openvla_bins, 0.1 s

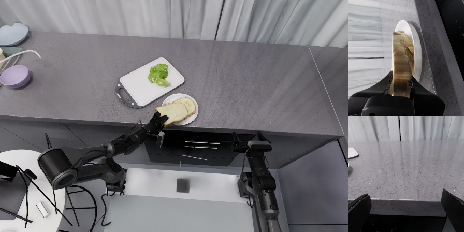R 314 80 828, -3 -75 66, 100 0 5, 100. L -39 16 869, 63 -44 64, -23 68 69, 15. Camera 815, 0 -49 -87

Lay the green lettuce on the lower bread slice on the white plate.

128 128 128 128 128 128 255 128 128 127 129 129 128 32
